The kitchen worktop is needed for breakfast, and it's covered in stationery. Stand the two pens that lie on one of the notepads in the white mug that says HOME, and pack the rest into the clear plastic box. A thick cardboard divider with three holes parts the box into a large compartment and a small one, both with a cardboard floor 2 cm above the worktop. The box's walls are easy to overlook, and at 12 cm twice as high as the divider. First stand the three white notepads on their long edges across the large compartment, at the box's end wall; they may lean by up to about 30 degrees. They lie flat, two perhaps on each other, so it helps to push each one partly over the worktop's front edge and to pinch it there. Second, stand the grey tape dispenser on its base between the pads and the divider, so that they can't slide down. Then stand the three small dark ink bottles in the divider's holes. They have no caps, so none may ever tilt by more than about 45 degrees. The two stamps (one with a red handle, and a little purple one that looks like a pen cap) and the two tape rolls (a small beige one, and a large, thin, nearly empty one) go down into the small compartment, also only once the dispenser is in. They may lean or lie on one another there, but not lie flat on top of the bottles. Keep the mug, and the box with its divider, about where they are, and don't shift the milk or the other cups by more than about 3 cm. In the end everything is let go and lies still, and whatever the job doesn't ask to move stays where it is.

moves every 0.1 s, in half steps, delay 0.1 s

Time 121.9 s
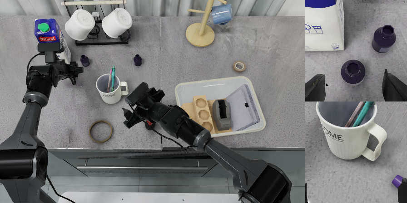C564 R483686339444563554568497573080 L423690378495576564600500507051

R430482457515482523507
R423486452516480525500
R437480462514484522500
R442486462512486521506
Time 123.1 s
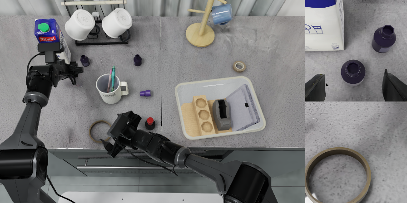C564 R465702322428554544552498585099 L423690378495576564600500507051

R482474487506496515500
R482474487506498515500
R482474487506498515500
R482474489505498513500
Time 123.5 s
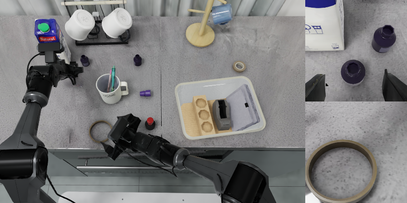C564 R465705320428554543551498586099 L423690378495576564600500507051

R484470493505498513500
R484464495506498515500
R485460497506500515500
R485458497506498515500
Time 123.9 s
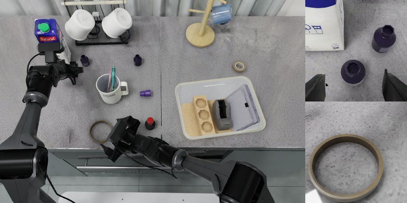C564 R464706319428555543550498587099 L423690378495576564600500507051

R486458499506498515500
R486458499504500516500
R487462498505500513500
R493470499505500509500
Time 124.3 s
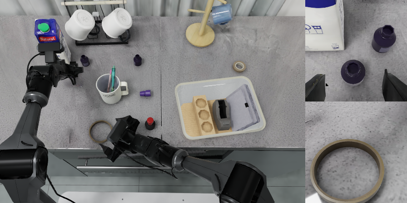C564 R463705319426553543550499587099 L423690378495576564600500507051

R496476500504500507500
R498484501
R500492500
hold
